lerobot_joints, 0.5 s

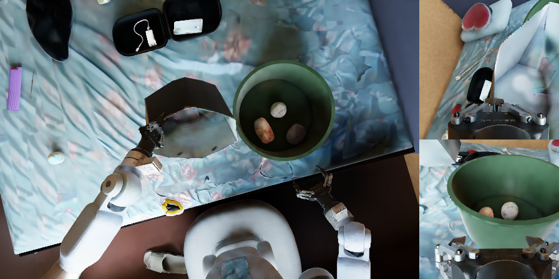R joints -114 76 72 136 19 -33 -38, 290 -335 204, 76 21 -61, 26 -97 0, 103. L joints -48 -33 72 -107 -46 34 20, 612 94 428, 65 -45 -61, -75 -24 -62, 4. Camera 445 -63 1488, 5 3 -100, -27 -96 -5
{"right_j1.pos": -113.6, "right_j2.pos": 76.1, "right_j3.pos": 71.8, "right_j4.pos": 135.6, "right_j5.pos": 18.8, "right_j6.pos": -33.2, "right_j7.pos": -37.9, "right_grip.pos": 100, "left_j1.pos": -47.6, "left_j2.pos": -33.2, "left_j3.pos": 71.7, "left_j4.pos": -106.7, "left_j5.pos": -46.3, "left_j6.pos": 34.0, "left_j7.pos": 20.1, "left_grip.pos": 4}

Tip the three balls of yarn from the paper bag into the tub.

{"right_j1.pos": -113.6, "right_j2.pos": 76.1, "right_j3.pos": 71.8, "right_j4.pos": 135.6, "right_j5.pos": 18.8, "right_j6.pos": -33.2, "right_j7.pos": -37.9, "right_grip.pos": 100, "left_j1.pos": -47.9, "left_j2.pos": -23.5, "left_j3.pos": 78.2, "left_j4.pos": -95.0, "left_j5.pos": -43.7, "left_j6.pos": 24.9, "left_j7.pos": 41.6, "left_grip.pos": 0}
